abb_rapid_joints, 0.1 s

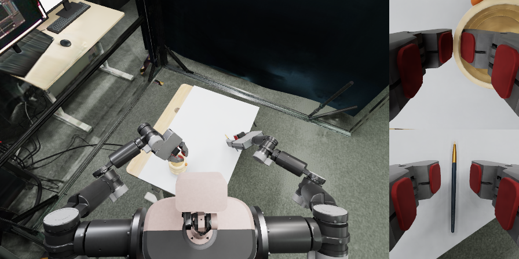R joints -56 76 -152 68 23 -44 -158, 631 -238 33, 50 28 -82, 49 -87 0, 45. L joints -134 -102 144 -60 -36 74 83, 494 61 82, 13 -38 -92, -65 66 -37, 18. Camera -110 19 1324, 54 -2 -84, -2 -100 1
T_ROB_R: MoveAbsJ [-56.3,76.0,-152.4,68.2,23.2,-44.1,-157.7], vmax, fine, tool0;
T_ROB_R: g_MoveTo 44.6;
T_ROB_L: MoveAbsJ [-133.9,-101.9,144.2,-60.2,-36.4,73.8,83.4], vmax, fine, tool0;
T_ROB_L: g_MoveTo 17.6;

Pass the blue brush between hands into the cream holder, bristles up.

T_ROB_R: MoveAbsJ [-56.6,76.1,-152.3,67.3,23.3,-42.9,-158.3], vmax, fine, tool0;
T_ROB_R: g_MoveTo 46.2;
T_ROB_L: MoveAbsJ [-133.9,-101.9,144.2,-60.3,-36.4,73.9,83.3], vmax, fine, tool0;
T_ROB_L: g_MoveTo 9.4;
